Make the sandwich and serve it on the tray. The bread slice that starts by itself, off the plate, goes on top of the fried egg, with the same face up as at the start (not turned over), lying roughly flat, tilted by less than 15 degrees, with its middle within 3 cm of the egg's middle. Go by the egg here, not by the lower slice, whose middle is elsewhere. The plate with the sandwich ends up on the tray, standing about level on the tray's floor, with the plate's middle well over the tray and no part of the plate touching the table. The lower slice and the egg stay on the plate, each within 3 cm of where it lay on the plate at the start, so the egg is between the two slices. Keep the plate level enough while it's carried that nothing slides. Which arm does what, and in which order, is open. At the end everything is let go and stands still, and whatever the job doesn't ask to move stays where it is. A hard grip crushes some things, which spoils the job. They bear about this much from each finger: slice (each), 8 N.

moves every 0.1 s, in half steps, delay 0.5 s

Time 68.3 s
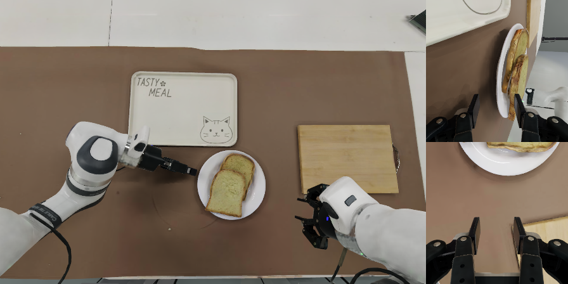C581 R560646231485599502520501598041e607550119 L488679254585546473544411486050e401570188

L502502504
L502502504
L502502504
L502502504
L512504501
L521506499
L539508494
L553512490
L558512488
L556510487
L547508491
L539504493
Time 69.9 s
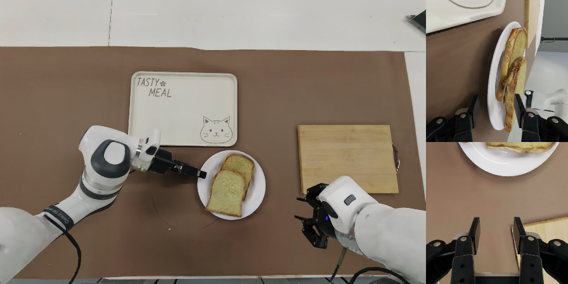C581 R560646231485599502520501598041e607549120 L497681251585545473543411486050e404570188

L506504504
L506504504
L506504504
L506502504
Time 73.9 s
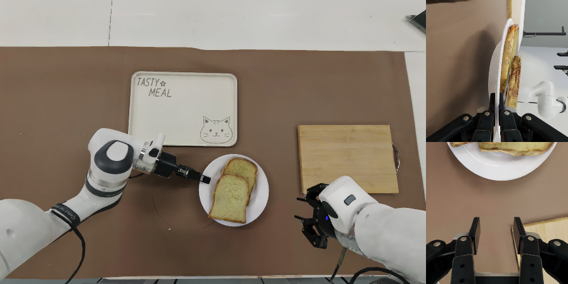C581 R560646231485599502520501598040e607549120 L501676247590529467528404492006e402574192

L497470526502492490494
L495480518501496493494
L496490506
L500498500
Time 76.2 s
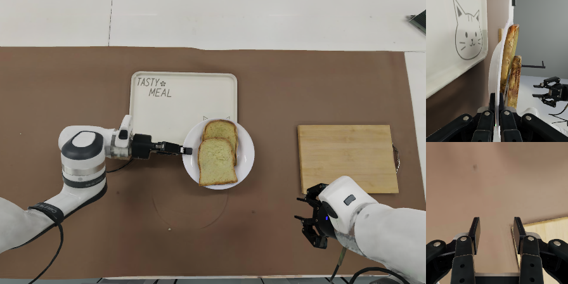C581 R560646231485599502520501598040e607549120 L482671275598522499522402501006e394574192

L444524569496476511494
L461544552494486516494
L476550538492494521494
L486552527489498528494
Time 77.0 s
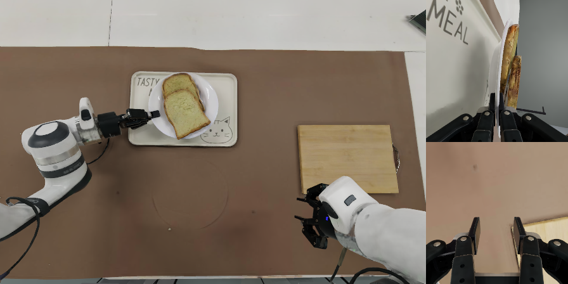C581 R560646231485599502520501598040e607549119 L459673302591528532526404508006e391575193

L491508504495500509494
L488508503495500509494
L488506503495500509494
L490506503495500509494
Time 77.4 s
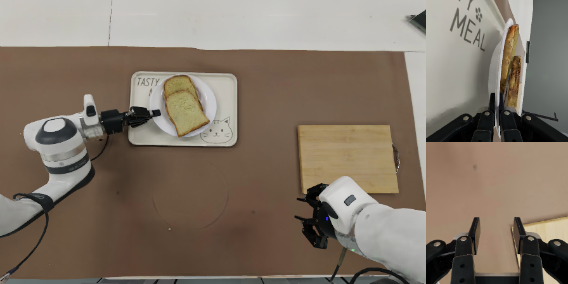C581 R560646231485599502520501598040e607549119 L459677304588537531535407512006e392576194

L493504503497500508494
L492506502498500505494
L494506501
L495506498
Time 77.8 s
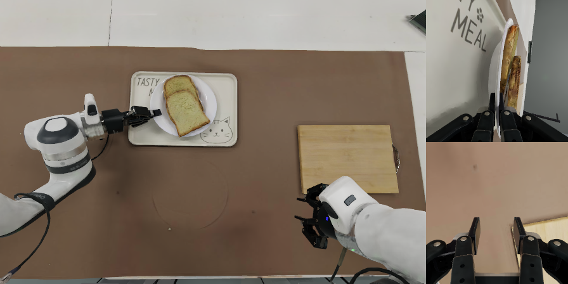C581 R560646231485599502520501598040e607549119 L459678304587538530536408513006e393576194

L495506498
L496504495
L496504495
L496504495
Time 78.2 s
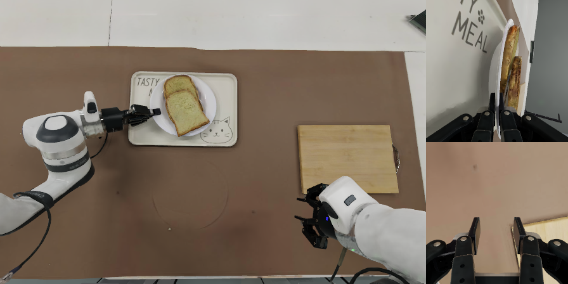C581 R560646231485599502520501598040e607549119 L459677305587540529538408513006e393576194

L496504495
L496504495
L496504495
L496504495
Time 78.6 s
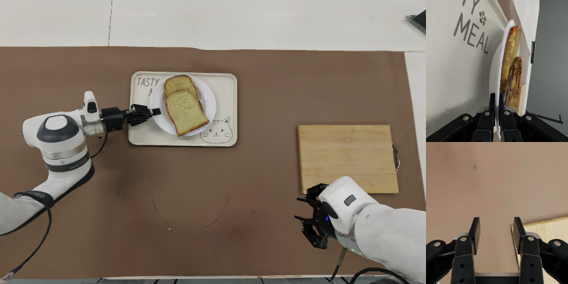C581 R560646231485599502520501598040e607549119 L458678305586541530538409514006e394576194

L496504495
L496504495
L498502496
L498502496
L498502496
L498502496
L500502496
L500504496498500505538
L500508496497500508538
L500512496496500511538
L511500499497500508524
L511500499495500509511
L508504498495500509500
L495500494496500506500
L480496490
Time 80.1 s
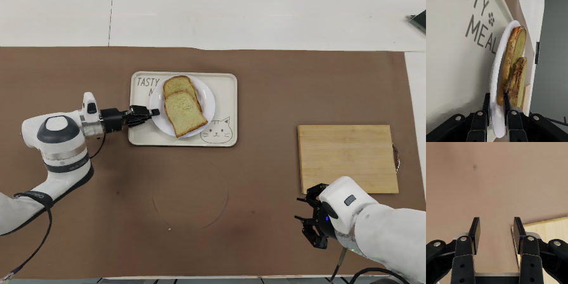C581 R560646231485599502520501598040e607549119 L456681304584545529542411515033e394576194

L471484485
L465474483
L465440481
L468406480499502494500
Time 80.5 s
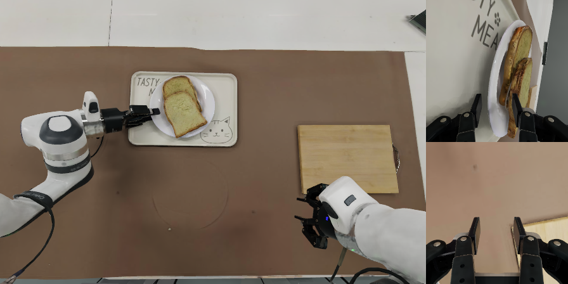C581 R560646231485599502520501598040e607549119 L456682304581550529548414516044e395575193

L474378479500504491500
L481364478500504491500
L492386479500504491500
L501414479500504491500
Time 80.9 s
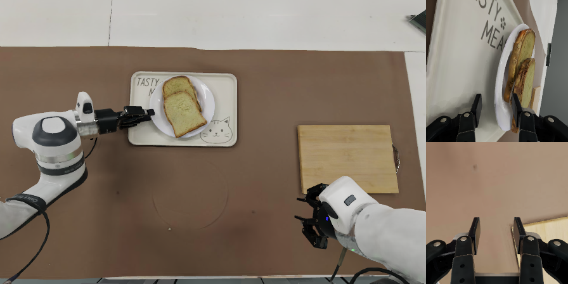C581 R560646231485599502520501598040e607549119 L449681303579553530550415517044e395572190

L512448483498506492500
L517472490498506492500
L520482495498506492500
L521484499500504491500
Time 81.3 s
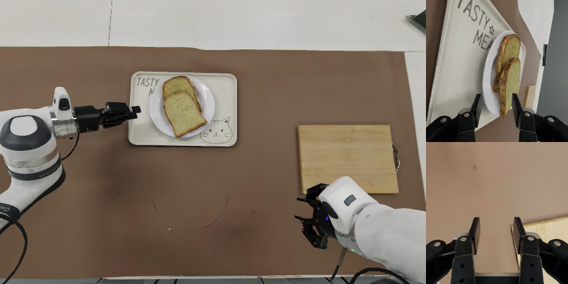C581 R560646231485599502520501598040e607549119 L442665301580553530550415517044e394566183

L521484499500504491500
L521482501501504493500
L519484502501504493500
L514484507502502495500
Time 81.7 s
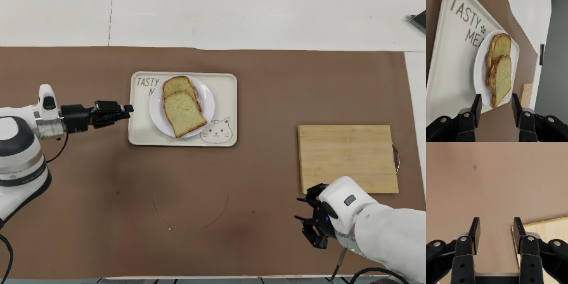C581 R560646231485599502520501598040e607549119 L441661299579553530550415518044e394563179

L509486509
L504490509
L502494508
L501498506
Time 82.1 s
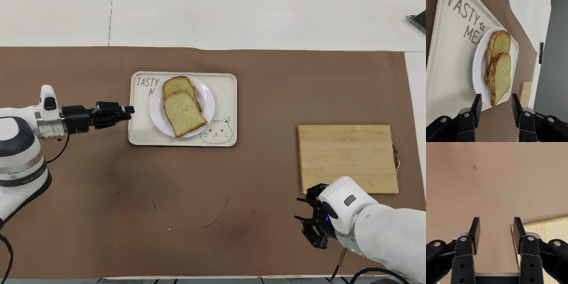C581 R560646231485599502520501598040e607549119 L442660298581552528549414517044e394563179

L500500504
hold
hold
L501504502
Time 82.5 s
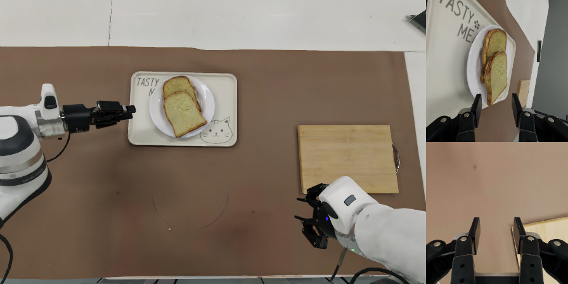C581 R560646231485599502520501598040e607549119 L444659299582551528548414516044e394563179

L501504502
L501504502
L501504502
L501504502
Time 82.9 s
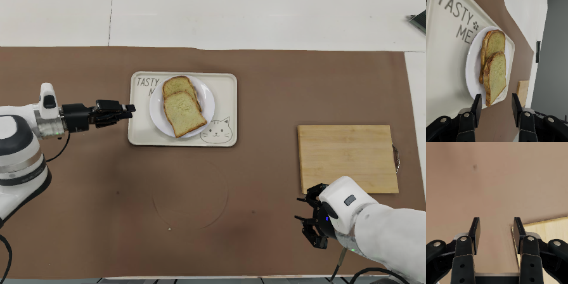C581 R560646231485599502520501598040e607549119 L444658299582550528547414516044e394563179

L501504502
L501504502
L501504502
hold
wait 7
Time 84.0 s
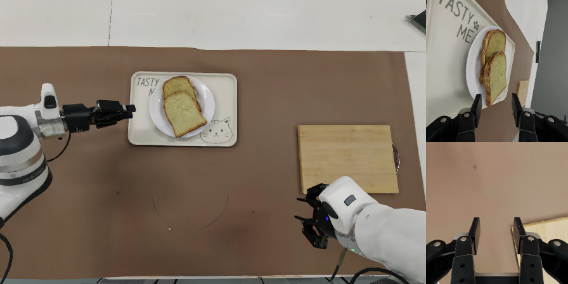C581 R560646231485599502520501598040e607549119 L444659299582550528547413517044e394563179

hold
hold
hold
hold
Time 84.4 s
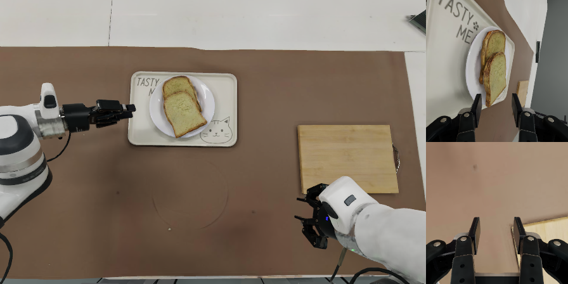C581 R560646231485599502520501598040e607549119 L444658299582550528547413517044e394563179

hold
hold
hold
hold
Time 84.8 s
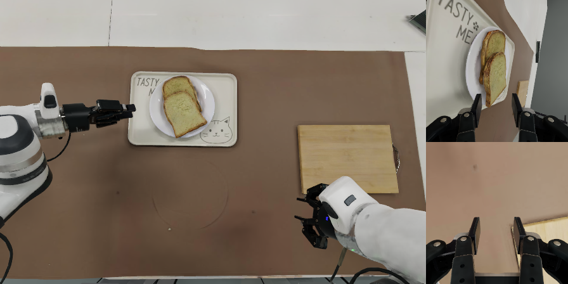C581 R560646231485599502520501598040e607549119 L444659299582550528547413516044e394563179

done
